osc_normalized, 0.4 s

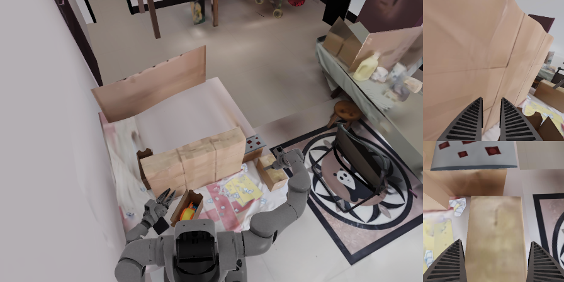R 593 -510 144, 34 10 -93, 29 -96 0, 120. L 419 168 241, 82 -51 -25, -45 -86 24, 33. Camera -174 -43 1602, 57 -3 -82, -7 -100 -1

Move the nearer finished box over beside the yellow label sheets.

[0.005, -0.001, 0.002, 0.005, 0.003, 0.003, -1.00, 0.000, 0.000, 0.000, 0.000, 0.000, 0.000, 0.42]
